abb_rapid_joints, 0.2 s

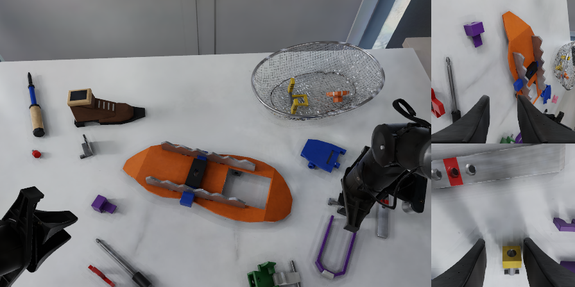R joints 5 116 -65 3 42 116, 361 -269 13, 4 3 -100, -91 42 -2, 35. L joints 5 71 -26 -72 37 11, 276 209 150, 56 -48 -67, 51 -43 74, 27. Camera 83 -6 643, 56 -2 -83, -3 -100 0
T_ROB_R: MoveAbsJ [5.2,115.8,-65.2,3.2,41.7,115.9], vmax, fine, tool0;
T_ROB_R: g_MoveTo 34.6;
T_ROB_L: MoveAbsJ [5.5,71.4,-26.4,-71.9,37.4,10.6], vmax, fine, tool0;
T_ROB_L: g_MoveTo 27.0;

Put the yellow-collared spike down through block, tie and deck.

T_ROB_R: g_MoveTo 34.3;
T_ROB_L: g_MoveTo 26.0;
